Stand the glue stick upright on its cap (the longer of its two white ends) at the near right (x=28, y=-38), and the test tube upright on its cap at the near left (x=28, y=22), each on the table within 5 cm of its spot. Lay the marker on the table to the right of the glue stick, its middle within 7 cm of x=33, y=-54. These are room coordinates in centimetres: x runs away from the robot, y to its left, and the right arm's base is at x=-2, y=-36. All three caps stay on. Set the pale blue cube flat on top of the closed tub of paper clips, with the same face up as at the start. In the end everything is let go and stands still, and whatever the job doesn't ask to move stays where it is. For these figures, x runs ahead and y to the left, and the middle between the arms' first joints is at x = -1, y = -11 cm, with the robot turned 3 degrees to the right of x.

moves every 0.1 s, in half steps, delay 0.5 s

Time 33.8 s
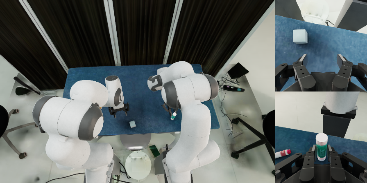C562 R566775350526558423405501468023e553641328 L472771347509594467404500474065e447622293

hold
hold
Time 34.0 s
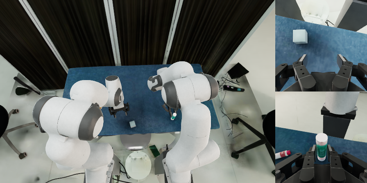C562 R566774350526557422405501468023e553641328 L472771347509594467403500474065e447622293

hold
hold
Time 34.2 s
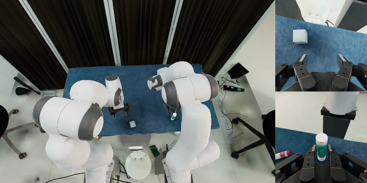C562 R566774350526557422405501468023e553641328 L472771347509594467403500474065e447622293

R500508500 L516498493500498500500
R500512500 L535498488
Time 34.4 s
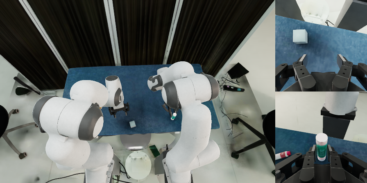C562 R566773350526557422405501468023e553641327 L472771347509594467403500474065e447622293

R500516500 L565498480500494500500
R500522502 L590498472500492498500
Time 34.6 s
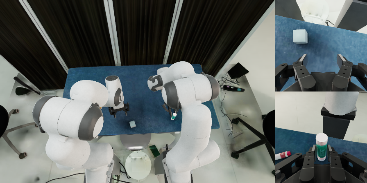C562 R566773350526557422405501468023e553640327 L472771347509594467403500474065e447622293

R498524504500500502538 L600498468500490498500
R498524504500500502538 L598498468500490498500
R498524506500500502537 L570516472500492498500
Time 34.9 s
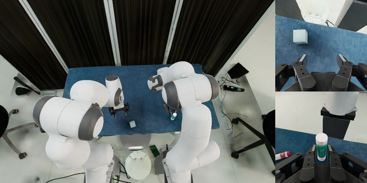C562 R566773349526557422405501469023e553640327 L473771347508594467404499474065e447622293

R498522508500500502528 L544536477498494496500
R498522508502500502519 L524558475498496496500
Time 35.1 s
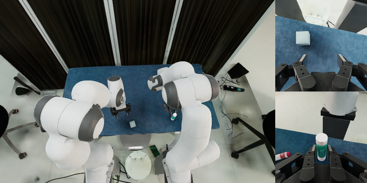C562 R566773349526557422405501469023e553640327 L477771346508594467404499473065e448622292

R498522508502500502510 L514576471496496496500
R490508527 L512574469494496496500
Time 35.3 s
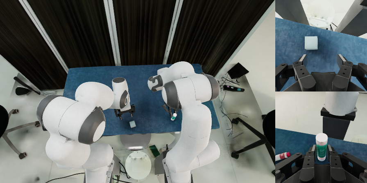C562 R566774349526557422405501469027e553641327 L484771343509594468404499471065e450622292

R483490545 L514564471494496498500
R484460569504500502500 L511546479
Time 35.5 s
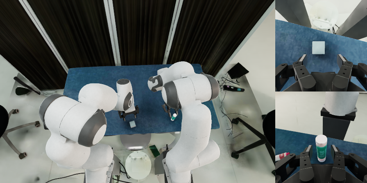C562 R566774349526556422405501469050e553641328 L490772342509595469405499470065e451623292

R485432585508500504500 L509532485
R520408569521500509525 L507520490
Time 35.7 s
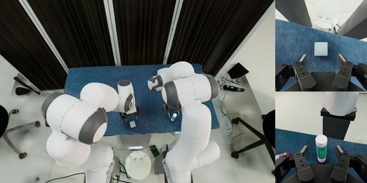C562 R567774349526557422405501469059e553641328 L490774341509595469405499470065e451623295

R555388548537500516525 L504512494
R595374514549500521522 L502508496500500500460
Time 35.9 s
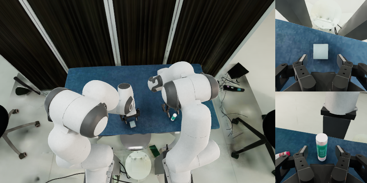C562 R566775350526557422405501469060e553641328 L491779339510594469405500469065e451625300

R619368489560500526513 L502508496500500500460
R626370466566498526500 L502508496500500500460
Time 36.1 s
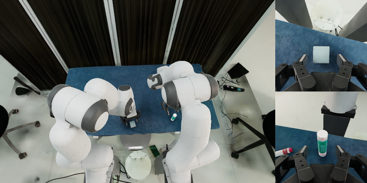C562 R565773354526559423405501468060e553641328 L491783338511594468405500468065e451626303

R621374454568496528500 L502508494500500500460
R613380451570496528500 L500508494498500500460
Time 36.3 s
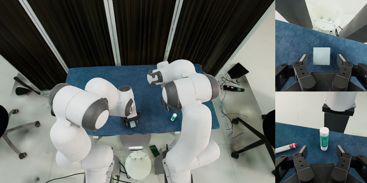C562 R566768361526563427405502469067e554639326 L492784337511594468405500468065e451627304

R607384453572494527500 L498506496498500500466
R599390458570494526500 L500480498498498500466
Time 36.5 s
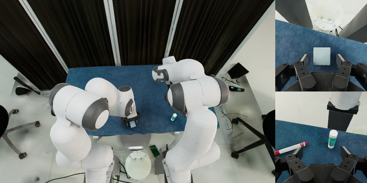C562 R574759365523572434405502469083e559633317 L492784337511594468405500468057e451627305

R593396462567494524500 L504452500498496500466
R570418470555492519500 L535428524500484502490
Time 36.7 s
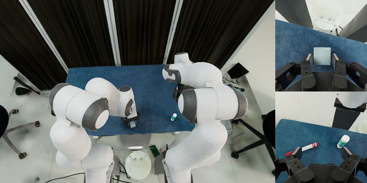C562 R588747364517585449404502471085e567624299 L492784337511594468405500468034e451627305

R552438477545492515500 L567406548504474504490
R521468487527492510500 L607412577506462504490
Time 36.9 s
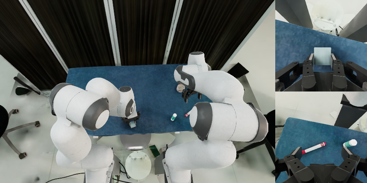C562 R596741362513591461404501471085e571621286 L492784337511594468405500468034e452627305

R500490494516492505500 L633430591506452504490
R490504499508494502500 L646452599502448504490
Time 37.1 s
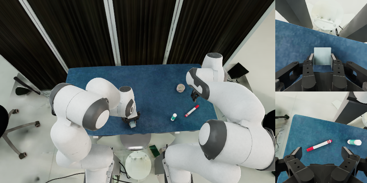C562 R605732360508597477404501472085e574620269 L492784337511594468405500468034e452627304

R490510501504494502500 L648470603498446504490
R492510499 L647486609496444502490
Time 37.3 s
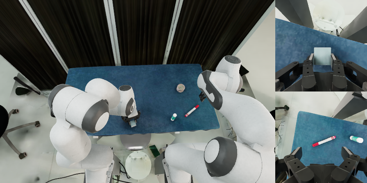C562 R613723357502600493404500471085e575623254 L495779340512594469407499462034e452626301

R492508499 L647494617496442500490
R494506500 L647498621496442500490
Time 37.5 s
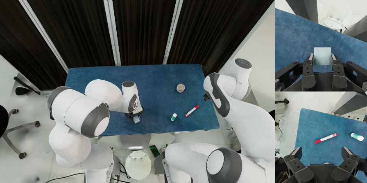C562 R615721357501600498404500471085e575624250 L502774346513595473411500455034e453625299

R496502500 L648498626498442498490
L652498628498442498490
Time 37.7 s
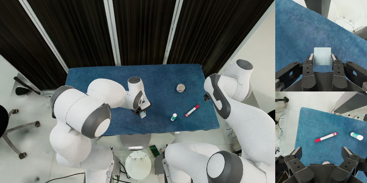C562 R615721357500600499404500471085e575624248 L512770353516596478418501443034e454626301

L652496628498442496490
L654494630498442496490
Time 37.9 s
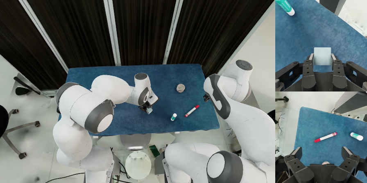C562 R614722357500600499405500470085e575624248 L526767362519596482430500429034e457629307

R496498502 L654492632498442494490
R496500502 L652492634496444494490
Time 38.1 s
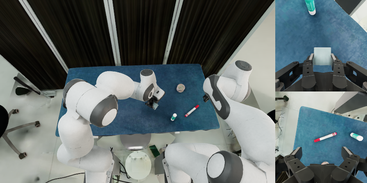C562 R614722357500600499405500469085e575624248 L534767368521596484438500421034e460632312

L652490634496444494490
L644500629494446494490
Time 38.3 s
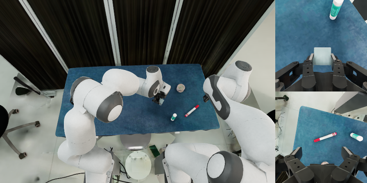C562 R614722356500600500405500469085e575624248 L545766376524596487451501413034e464637317

L636508625494448494490
L596534594494464496490
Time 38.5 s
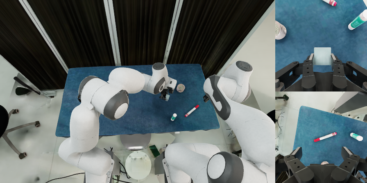C562 R614722356500600500405500468085e575625248 L556766384527596491465501406034e469642321

L558558566496480498490
L525556544496492500490
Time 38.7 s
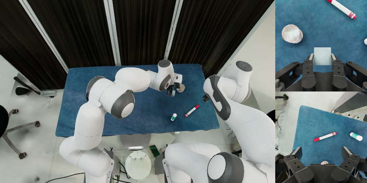C562 R614722357500600500405500468085e576625248 L567765393530595496480502402034e475648324

L506544532
L500516528
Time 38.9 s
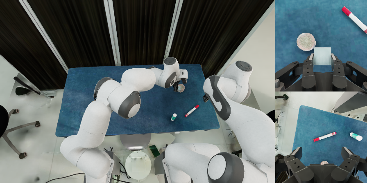C562 R613722357500600500405500468085e576625248 L578764401533594500494502400034e481655327

L500494524
L495494518
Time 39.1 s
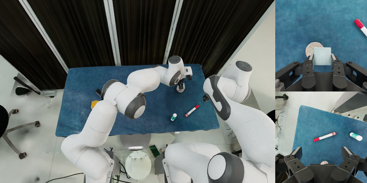C562 R613722357500600500405500468085e576625248 L586767406534594502504501400034e486663329

L495494516
L493494514
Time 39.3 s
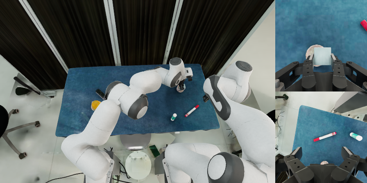C562 R613722357500600500405500468085e576625248 L587773407534594502505500400034e488669330

L493494514
L493494512
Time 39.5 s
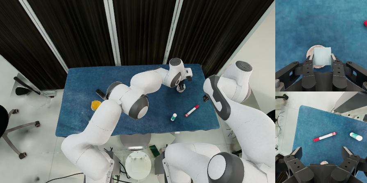C562 R613722357500600500405500468085e576625248 L588774409535594502506500400033e489671331

L494496508
L496496506
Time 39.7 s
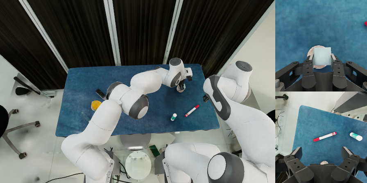C562 R613722357500600500405500468085e576625248 L588774409535594502506500400033e489671331

hold
hold
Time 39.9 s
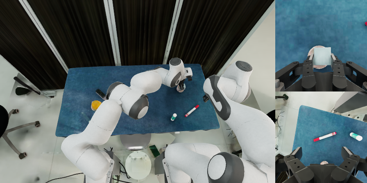C562 R613722357500600500405500468085e576625248 L588774410535594503506501400033e489671331

L502498496
L502498494
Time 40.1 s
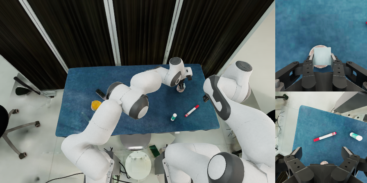C562 R613722357500600500405500468085e576625248 L588774410534594502506500400033e489672332

L502498494
L502498496
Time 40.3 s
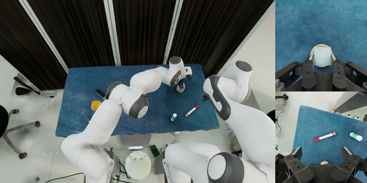C562 R613722357500600500405500468085e576625248 L587774411534594502506500400033e489672332

hold
hold
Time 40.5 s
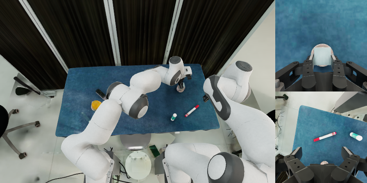C562 R613722357500600500405500468085e576625248 L587774411534594502506500400033e489672332

hold
hold
L498504500
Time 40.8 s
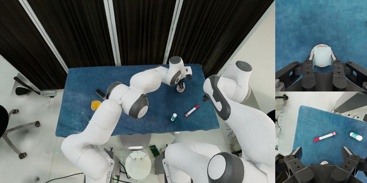C562 R613722357500600500405500468085e576625248 L587774411534594502506500400033e489672332

L498508500
L498512500
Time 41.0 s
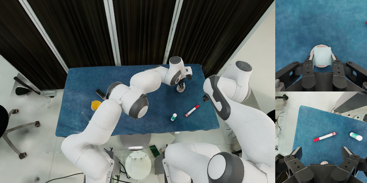C562 R613722357500600500405500468085e576625248 L588774411534594502506500400033e489672332

L500516498
L500514500500500500531
L500514500500500500531
L500516500500500500531
L500514500500500500524
L496486502502500500515
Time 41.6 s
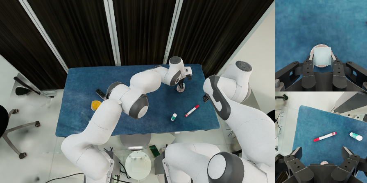C562 R613722357500600500405500469085e576625248 L587774411534594502506500400033e489672332

L490458503502500498506
L478424503
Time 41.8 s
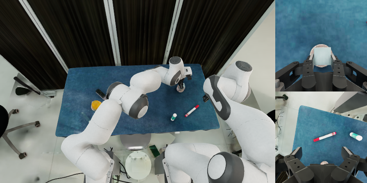C562 R613722357499600500405500469085e576625248 L587774411534594502506500400037e489672332

L466396498
L460394491500500502521
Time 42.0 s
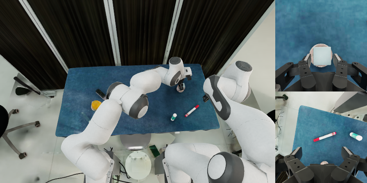C562 R613722357499600500405500469085e576625248 L587776410534594501506499400054e489673332

L457404483498500502521
L465438480498500504518
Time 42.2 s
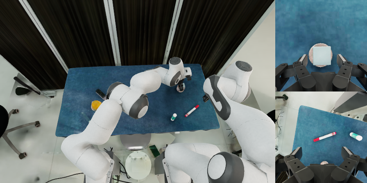C562 R613722357499600500405500469085e576625248 L587776410534594501506499400065e489673332

L473470476498500502509
L481494477
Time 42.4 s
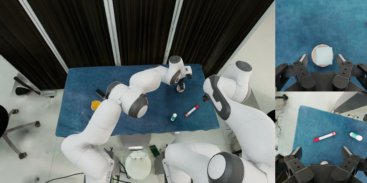C562 R613722357499600500405500469085e576625248 L587771412535594502506500400064e488671332

L487504479
L489502485
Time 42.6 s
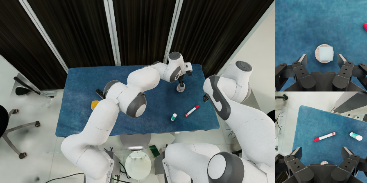C562 R613722357499600500405500469085e576625248 L585763413535594503507501400071e486666331

L491498489
L493494492
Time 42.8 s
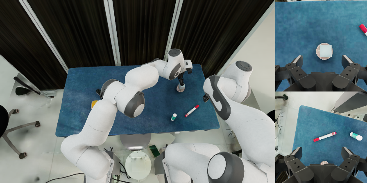C562 R613722357500600500405500469085e576625248 L583757413535594503507501400085e484662330

L496492496
L500492498
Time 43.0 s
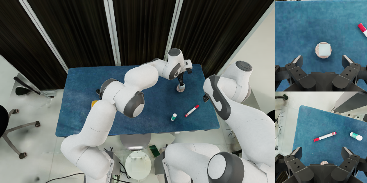C562 R614722357500600500405500469085e576625248 L583757412534594503506500400085e484661329

hold
hold
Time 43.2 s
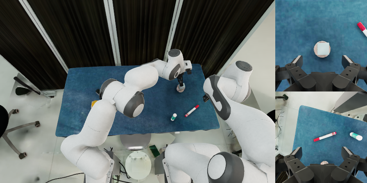C562 R614722357500600500405500469085e576625248 L582758411534594502506500400085e484661329

L502504502
L502504502
